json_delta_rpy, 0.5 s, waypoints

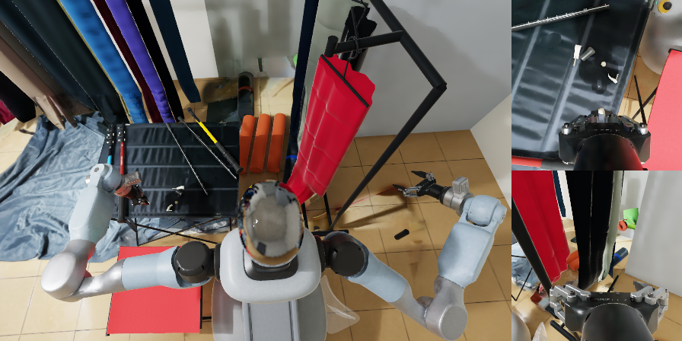R 306 -568 220, 70 39 -60, 49 -87 0, 104. L 338 512 70, 3 -13 -99, -97 -24 0, 12. Camera -133 29 1232, 46 -1 -89, -7 -100 -2

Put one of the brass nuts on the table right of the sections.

{"left": {"position": {"x": 51.3, "y": -173.8, "z": 0.0}, "rotation": {"roll": -0.2, "pitch": 0.1, "yaw": 3.4}, "grip": 0.00}}
